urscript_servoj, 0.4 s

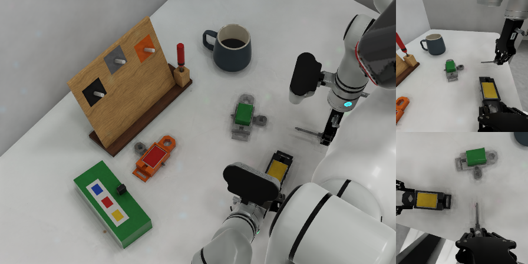R joints 41 91 18 115 41 -75 -106, 148 -156 44, 0 0 -100, 36 -93 0, 20. L joints 5 -98 -41 -98 -64 34 242, 165 27 44, 19 -68 -71, -97 -26 0, 32. Camera -31 463 1079, 33 -37 -87, -75 -66 0
servoj([0.7223, 1.5870, 0.3068, 2.0046, 0.7121, -1.3042, -1.8537]) # right
rq_move(173) # right
servoj([0.0922, -1.7145, -0.7227, -1.7152, -1.1239, 0.5967, 4.2286]) # left
rq_move(124) # left

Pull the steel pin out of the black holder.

servoj([0.6403, 1.4125, 0.2254, 2.0328, 0.6650, -1.1303, -2.0228]) # right
rq_move(221) # right
servoj([0.1902, -1.7183, -0.6919, -1.7325, -1.0756, 0.5528, 4.2387]) # left
rq_move(171) # left
